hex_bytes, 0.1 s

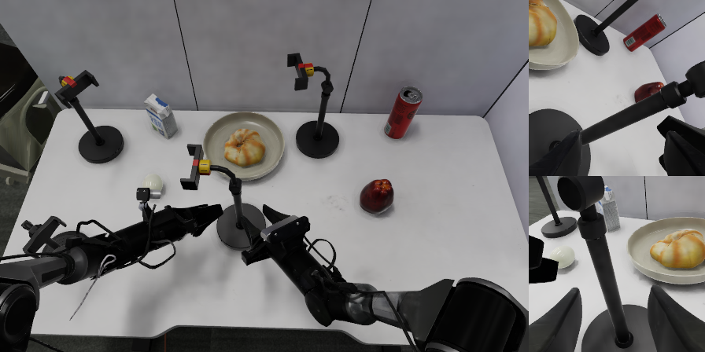R -20 697 317, -56 24 79, 83 16 54, 41. L -114 695 330, 79 30 54, 54 -75 -37, 53. Camera 846, -1 86 51, 100 1 0

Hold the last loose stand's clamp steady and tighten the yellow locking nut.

87580380789083D75F8D280C85C7A77F086E76B684
